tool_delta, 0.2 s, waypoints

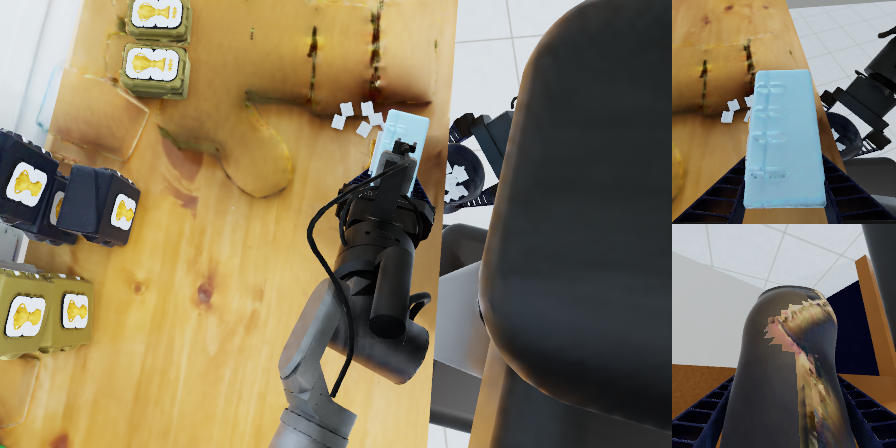R 190 965 230, -67 67 -32, 44 0 -90, 91. L 79 787 195, 20 62 76, 97 0 -26, 57. Camera 873, 0 99 16, 100 0 0

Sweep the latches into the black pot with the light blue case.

R500500500500500500459 L499469498509500493459
